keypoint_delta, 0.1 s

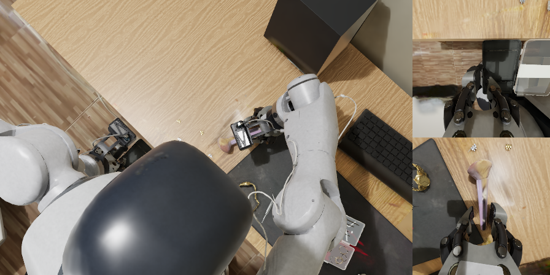R 122 1252 222, -46 87 -17, -35 0 94, 35. L -225 1257 160, 33 88 33, 71 0 -70, 1. Camera 1275, 0 99 17, 100 0 0

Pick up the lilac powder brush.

R500500500502499496499500504 L501500499497499503504499497
